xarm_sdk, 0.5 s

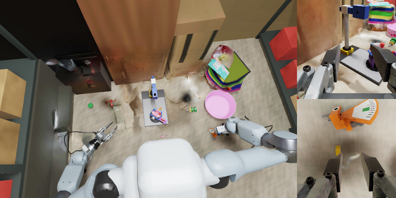R 225 -532 83, 2 -11 -99, 100 10 1, 26. L 318 263 288, 67 -74 -10, -74 -67 -1, 43. Camera 51 38 1493, 34 -2 -94, -11 -99 -1
right.set_servo_cartesian([224.8, -531.7, 82.9, 179.6, 6.7, 95.5])
right.set_gripper_position(222)
left.set_servo_cartesian([318.2, 262.7, 288.4, -173.8, -84.2, -54.2])
left.set_gripper_position(356)

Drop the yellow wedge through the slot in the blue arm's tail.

right.set_servo_cartesian([211.0, -547.9, 75.1, 179.8, 8.4, 95.6])
right.set_gripper_position(213)
left.set_servo_cartesian([314.6, 262.3, 285.4, -178.1, -83.7, -50.1])
left.set_gripper_position(358)
